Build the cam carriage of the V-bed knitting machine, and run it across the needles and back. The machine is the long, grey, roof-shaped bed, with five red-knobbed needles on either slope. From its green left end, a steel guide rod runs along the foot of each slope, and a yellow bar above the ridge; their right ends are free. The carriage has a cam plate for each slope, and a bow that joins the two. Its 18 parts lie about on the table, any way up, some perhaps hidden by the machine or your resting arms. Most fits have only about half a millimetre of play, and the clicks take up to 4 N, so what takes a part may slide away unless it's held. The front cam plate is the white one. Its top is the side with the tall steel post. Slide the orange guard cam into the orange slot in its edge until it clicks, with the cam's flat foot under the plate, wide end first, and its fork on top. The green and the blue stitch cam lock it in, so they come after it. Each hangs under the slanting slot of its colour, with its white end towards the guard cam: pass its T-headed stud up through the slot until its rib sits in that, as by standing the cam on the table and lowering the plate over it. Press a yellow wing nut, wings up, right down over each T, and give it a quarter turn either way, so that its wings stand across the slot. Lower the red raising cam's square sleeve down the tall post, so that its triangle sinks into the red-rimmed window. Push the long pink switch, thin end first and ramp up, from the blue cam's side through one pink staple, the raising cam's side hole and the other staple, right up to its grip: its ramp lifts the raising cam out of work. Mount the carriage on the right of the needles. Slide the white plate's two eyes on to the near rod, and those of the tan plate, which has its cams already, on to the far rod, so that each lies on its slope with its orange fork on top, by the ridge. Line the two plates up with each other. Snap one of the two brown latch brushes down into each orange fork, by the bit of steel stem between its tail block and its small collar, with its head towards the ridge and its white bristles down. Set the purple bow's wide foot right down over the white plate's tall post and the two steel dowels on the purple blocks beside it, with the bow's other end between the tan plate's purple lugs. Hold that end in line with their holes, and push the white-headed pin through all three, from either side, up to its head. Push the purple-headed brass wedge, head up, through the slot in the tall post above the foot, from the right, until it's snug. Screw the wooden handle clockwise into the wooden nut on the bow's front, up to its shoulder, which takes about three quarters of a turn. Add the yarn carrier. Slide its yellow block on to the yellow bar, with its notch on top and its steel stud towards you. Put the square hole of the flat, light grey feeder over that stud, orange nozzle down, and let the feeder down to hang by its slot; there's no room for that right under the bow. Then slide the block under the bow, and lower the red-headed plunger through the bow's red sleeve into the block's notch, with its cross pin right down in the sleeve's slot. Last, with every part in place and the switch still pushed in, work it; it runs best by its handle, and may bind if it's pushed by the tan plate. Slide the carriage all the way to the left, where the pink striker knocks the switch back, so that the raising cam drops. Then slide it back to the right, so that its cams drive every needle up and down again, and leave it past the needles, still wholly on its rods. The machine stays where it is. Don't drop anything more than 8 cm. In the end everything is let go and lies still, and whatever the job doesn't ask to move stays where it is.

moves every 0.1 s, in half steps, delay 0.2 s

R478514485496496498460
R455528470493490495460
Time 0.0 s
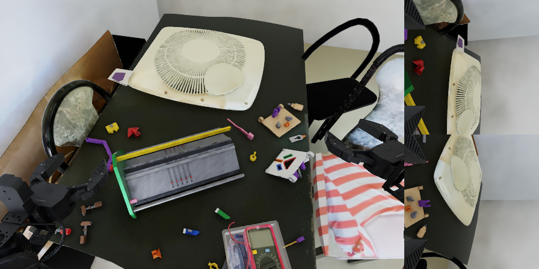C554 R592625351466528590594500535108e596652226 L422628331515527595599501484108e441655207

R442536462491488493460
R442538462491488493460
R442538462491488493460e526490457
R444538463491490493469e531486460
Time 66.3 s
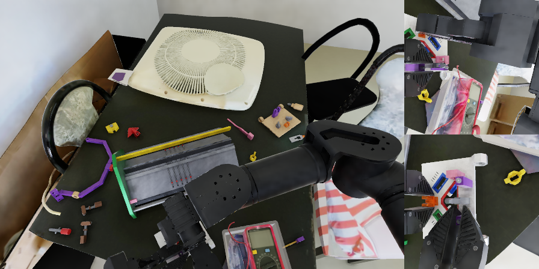C554 R479669292487597522414500449018e570594299 L485664275574550545552500414011e388584197

R501500494
R501502496
R501502496
R501500496
R501500496
R501502496
R501502496
R501500496
R501500496
R501502496
R500500498498500500514
R500500500500502500513
R498500500500500500511
R500500498500500500505
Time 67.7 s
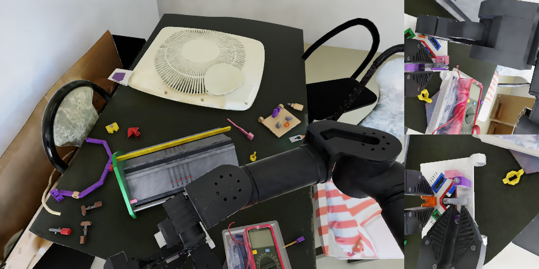C554 R479669291487597521414500449027e570594299 L485664275574550545552500414011e388584197

hold
hold
hold
hold
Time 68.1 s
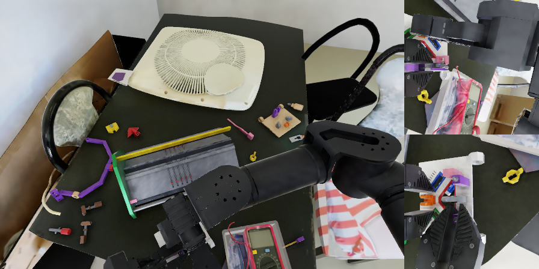C554 R479669291488597521414500449029e571593300 L485664275574550545552500414011e388584197

R502480496
R505462495
R502450496
R502448498
R508462501495510505500 L500522500
R515476506489518509500e538480505 L500542500
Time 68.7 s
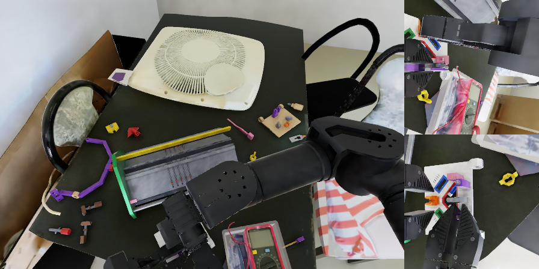C554 R480662289488597521414500449029e573591300 L485664275574550545552500414011e388585198

R525490509482526512500e554490503 L498534500
R530492514482530512500 L498514500
R531496512480530512500
R527498509480530514500
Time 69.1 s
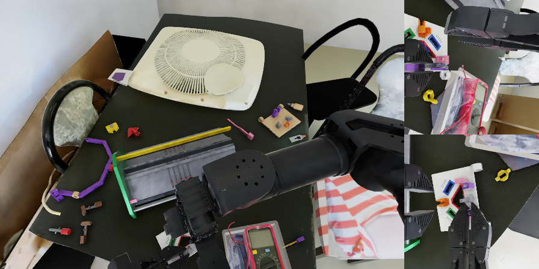C554 R485658291483598512406487468029e582591300 L486669275574550544552499414011e388587201

R529498510478530513500
R529498508478530513500
R529496512480532514500
R529496510480532514500
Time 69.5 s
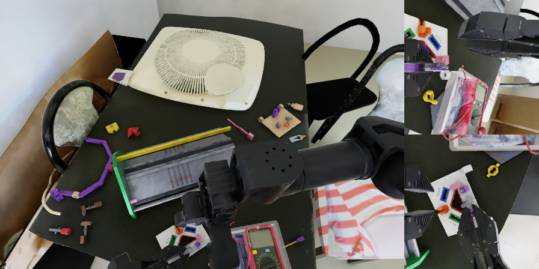C554 R490658293475597502403475492029e595595297 L485670275574550545552500414011e388587201

R529498510478530513500
R529498510478530513500
R529498512480532514500
R529496510480532514500
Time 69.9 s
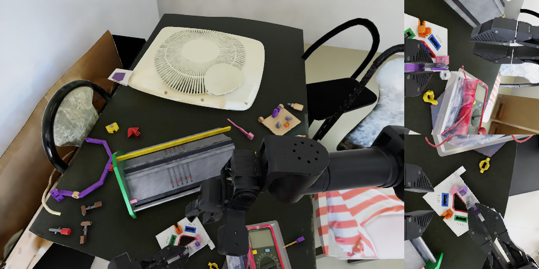C554 R496657295465594494407467517029e607598293 L485670275574550545552500414011e388587201

R529496510478530513500
R529498512478530513500
R529498512480528512500
R525498509485524510500
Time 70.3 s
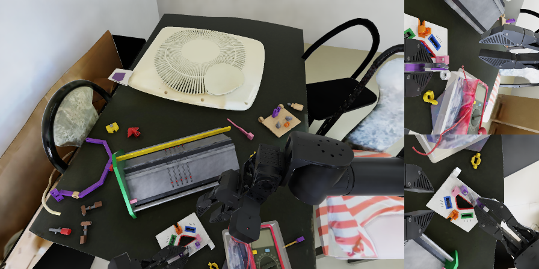C554 R500657297456589490416463539029e616601287 L485670275574550545552500414011e388587201

R519498508489520509500e530514472
R510500503493512505500e516512482
R508498501493510505500
R510496503491512505500
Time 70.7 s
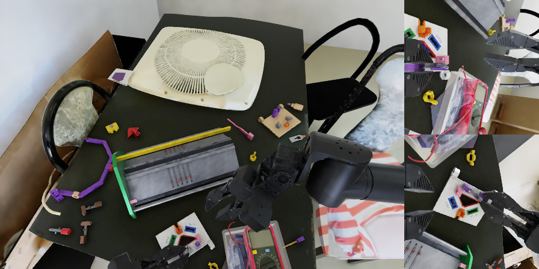C554 R504656298449585488425462554029e623602282 L485670275574550545552500414011e388587201

R515498508489514505500
R513498508491514507500
R509498507493512505500
R506500501498506502500
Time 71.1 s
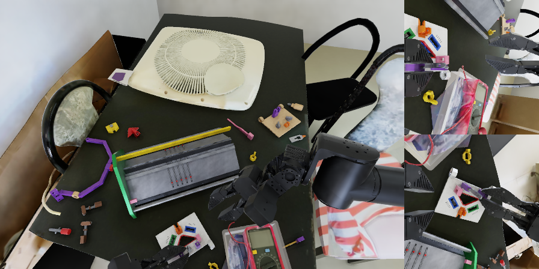C554 R506656299445583488431463562029e626603279 L485670275574550545552500414011e388587201

hold
hold
hold
hold
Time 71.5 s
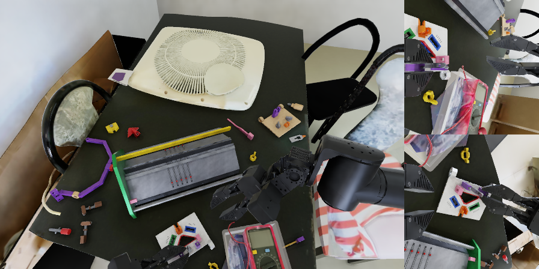C554 R507656299444582488433464564029e627603278 L485670275574550545552500414011e387587201

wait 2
L500502500
L498504500
L498506500
L500510500
L500510500
L500510498
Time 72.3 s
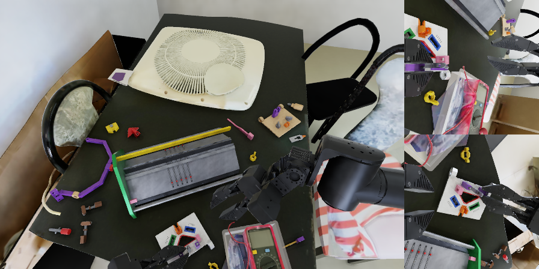C554 R507656299444582488433463564029e628603278 L485671275574550545552500414011e387588202

L500506500
hold
hold
hold
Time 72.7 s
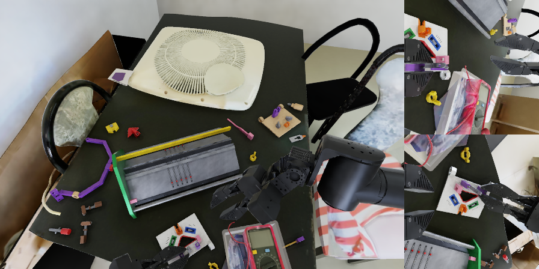C554 R507656299444582488433463564029e628603278 L485672275574550545552500414011e387589203

L500502500
L500504500502498500490
L500508500
L500514498
L500516500
L500516498
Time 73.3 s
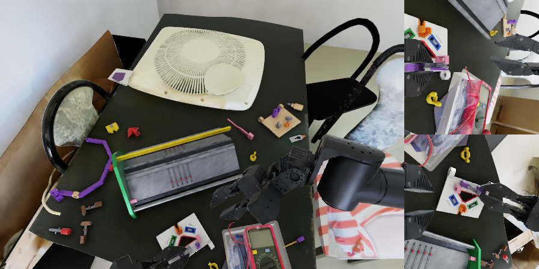C554 R507656299444582488433463564029e628603278 L485673275574549546552501415011e387589203

L498508498
hold
hold
hold
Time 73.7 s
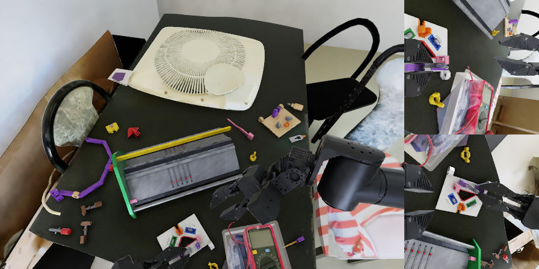C554 R507656299444582488433463564029e628603278 L485675275574549546552501415011e387590205

L500502500500500500514
L500500500500500500513
L500500500500500500511
L500500500500500500505
hold
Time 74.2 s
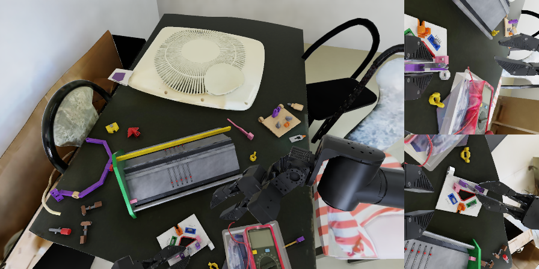C554 R507656299444582488433463564029e628603278 L485675275574549546552501415022e387590205

hold
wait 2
R515508526505498491494 L491496493
R532516550510496481494 L481488488
R537516561513496479495 L476484485
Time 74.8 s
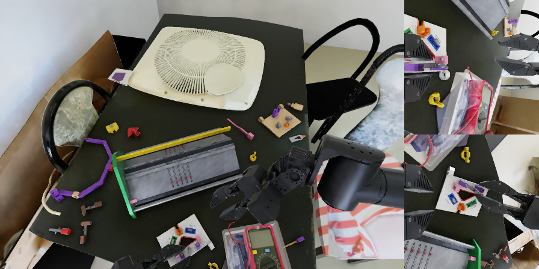C554 R509657301446584489432464564029e627602278 L485675275574549546552501415022e387590203

R537516559513496479500 L477482487
R537518559513496477500 L479480489
R535518559511494477500 L481478490
R535518559511494477500 L491472493501504504500
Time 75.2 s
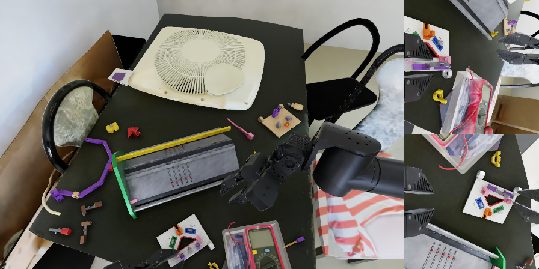C554 R518661315462593497424471558024e624600282 L480671271574549546552500415022e388585197

R537518561513496477500 L499466494501508508500
R537518559513496477500e480502514 L502462498501508508500
R537518557513496477500e480504514 L508472501501514510500
R535518557511496479500 L512484502500518516500
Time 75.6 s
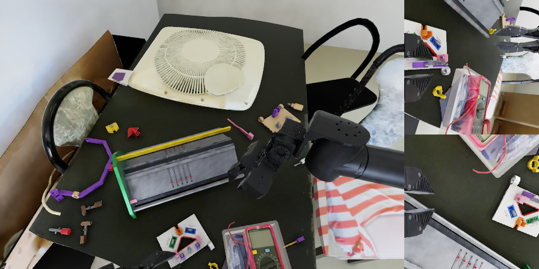C554 R526665327478598505418479554024e620598285 L480665270574553541547503412022e389581193

R535518557511496479500 L512486503502520516500
R537518561513496477500 L516484502502520516500
R537520559513494477500 L516488504502520518500
R537518557511496477500 L520488503502522516500
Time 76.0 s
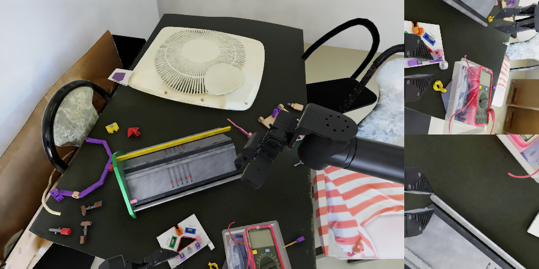C554 R533668338491599512415486550024e617598288 L482663269573561532536507407022e389580193

R539518557511496477500 L520490503502522516500
R537518559513496477500 L520492503502520516500
R539518559513496477500 L522492501502520516500
R522510533506496487500 L526494499501524520500
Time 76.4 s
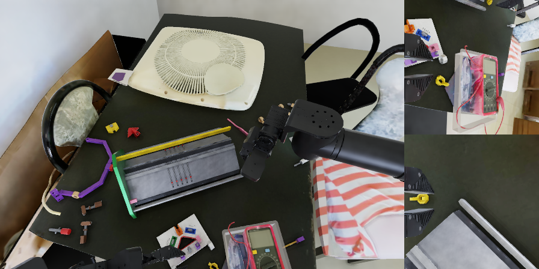C554 R541672350506598521412496547024e613596291 L486662269569569522520511403022e388583200

R507504509 L530496500501530522500
L534498502501532522500
L532500504503530525500
L532504504503532525500
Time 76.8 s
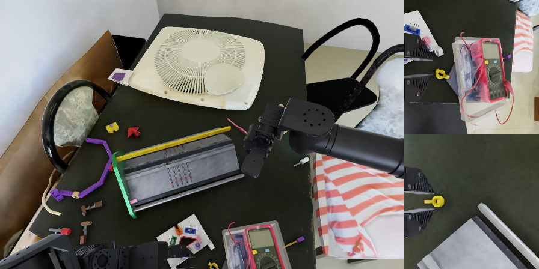C554 R544673354512596524411499546024e610596292 L492662268559581507496511401022e388589218

L532506502503532525500
L530512502501530524500
Re498488504 L528514502501530524500e550532611
Re498486504 L524520501501530524500e557526604
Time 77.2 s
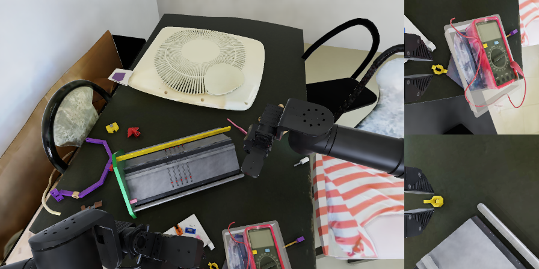C554 R544673354512596524411500546024e610595292 L497664268546589497474510404022e393594238

L524524499499530524500
L510516499500518516500
L506516503501508508500
L504518502499506508500
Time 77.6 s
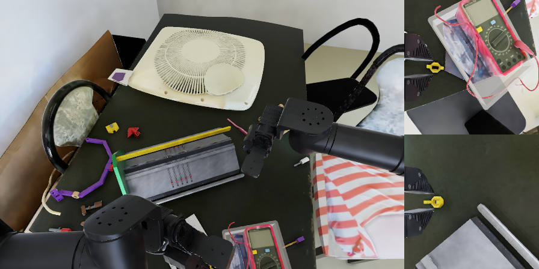C554 R544673354512596524411500546024e610594292 L501668268530595490455505411022e403598256

L506520499499508508500
L504516501499506506500
L502516500499506506500
L504514502501506506500
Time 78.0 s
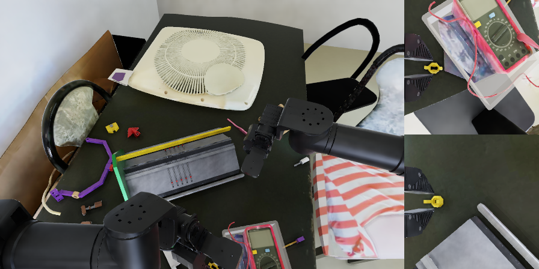C554 R544673354512596524411500546024e610594292 L503671268525596488451502413022e407598261

L504514499499506506500
L502512498499504504500
Re498490504 L500506502
Re498490504
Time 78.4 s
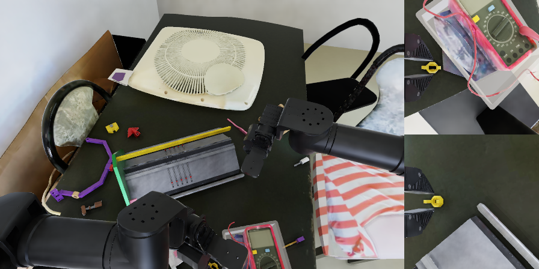C554 R544673354512596523411500546024e610594293 L503673268522597487447501415022e410598264

hold
hold
hold
L504512499
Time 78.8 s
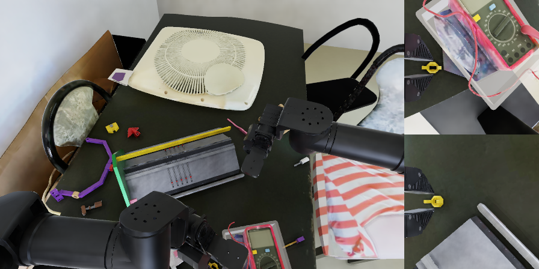C554 R544673354512596524411500546024e610593293 L503673268522597487447501415022e410598264

L504522497
L503522494
L503518494
L504516497
L504514497
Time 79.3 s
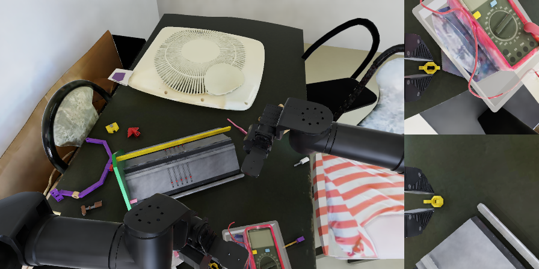C554 R544673354512596524411500546024e610593293 L504677268522597488447501415022e411599264

L504512497
L502514496
L502514498
L502508498
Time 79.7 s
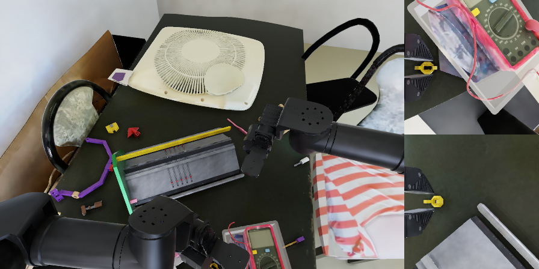C554 R544673354512596524411500546024e610593293 L505680267522597488447501415022e412601265

hold
hold
hold
L500502500500500502478
L500502500500500502478
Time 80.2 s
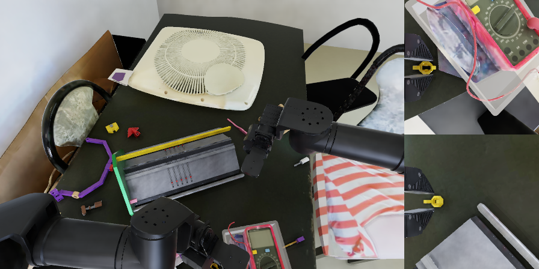C554 R544673354512596524411500546024e610593293 L505681267522597487447501415022e412601265

L498502500500500500484
hold
hold
hold
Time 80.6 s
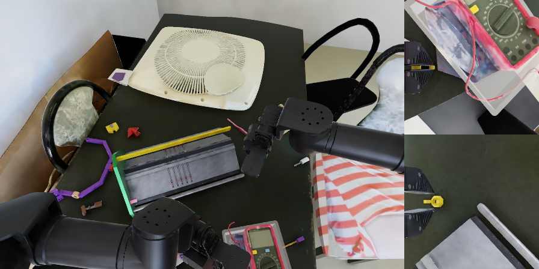C554 R544673354512596524411500546024e610593293 L505681267522597487447501415005e412601265

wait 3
L498482500
L498462500
L493434509501510496496
L484420514499518492496
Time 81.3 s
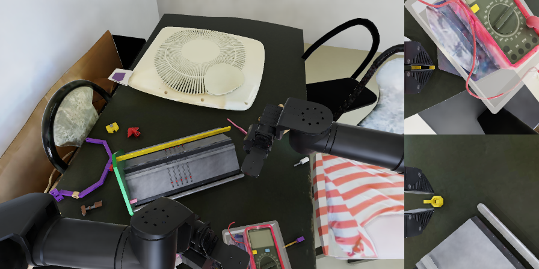C554 R544673354512596524411500546024e610593293 L505678266521597487447500415005e411599264

L479430522502528488496
L477448523502534486496
L471464523501534490496
L469470524501534492496
